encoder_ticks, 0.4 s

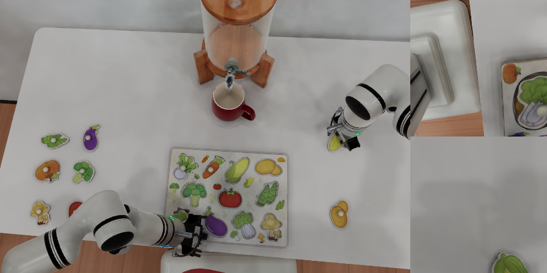R joints 59 93 -157 -46 76 59 -253, 392 -287 17, 7 -19 -98, -93 -37 0, 17. L joints -18 -99 145 102 -48 -60 -138, 149 68 16, -6 -39 -92, 98 -17 1, 0. Camera 156 18 836, 28 5 -96, 0 -100 -5
2720,3103,257,1522,2914,2720,-834,17,1847,927,3698,3205,1499,1365,483,0

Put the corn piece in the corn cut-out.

2714,3106,275,1523,2899,2725,-839,0,1844,923,3701,3202,1503,1361,481,0
